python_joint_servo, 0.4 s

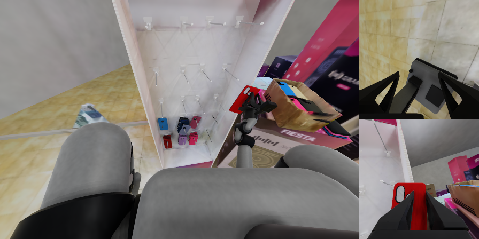R joints 26 -1 14 -129 14 -19 -5, 515 -324 158, 79 -27 55, -18 -96 -22, 27. L joints 0 16 12 4 91 0 19, -20 357 -422, -46 15 -87, 86 31 -40, 89. Torso joints 704. Base. Camera 64 60 446, 69 0 -72, 0 -100 0
right.servo_j([0.453, -0.026, 0.246, -2.245, 0.253, -0.337, -0.095])
right.gripper.move(0.027)
left.servo_j([-0.002, 0.277, 0.213, 0.077, 1.580, 0.002, 0.338])
left.gripper.move(0.089)
torso.move(0.704)
base.move(0.000, 0.000, 0.000)

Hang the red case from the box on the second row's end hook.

right.servo_j([0.453, -0.059, 0.175, -2.171, 0.231, -0.475, -0.103])
right.gripper.move(0.020)
